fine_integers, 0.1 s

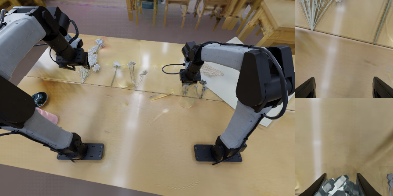R 364 -213 42, 6 -2 -100, -5 -100 2, 32. L 351 321 188, 16 2 -99, 10 -100 0, 65. Camera -32 2 617, 46 1 -89, 1 -100 -1
36401,-21259,4199,31160,-768,933,3236,35069,32124,18806,-31162,-1524,-2569,6544

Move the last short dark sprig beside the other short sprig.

36539,-20865,3325,31340,-532,799,0,35047,32126,18818,-31161,-1525,-2564,6584
